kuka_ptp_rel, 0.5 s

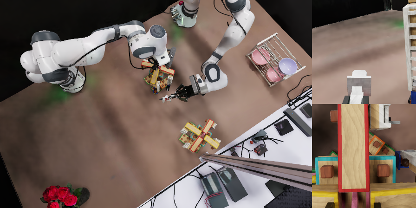R joints 11 29 59 -97 -26 110 37, 311 31 285, 0 -1 -100, 65 -76 1, 40. L joints 22 65 -61 -101 -35 137 130, 511 34 169, -32 -91 -27, -92 37 -17, 13. Camera 724 -233 1329, -19 12 -97, 53 85 0

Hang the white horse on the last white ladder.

R: PTP_REL {A1 -0.12, A2 -0.04, A3 0.05, A4 -0.04, A5 0.01, A6 0.06, A7 -0.03}
R: GRIP(36.4)
L: PTP_REL {A1 -0.05, A2 0.00, A3 0.02, A4 0.03, A5 0.00, A6 0.00, A7 0.00}
L: GRIP(0.4)
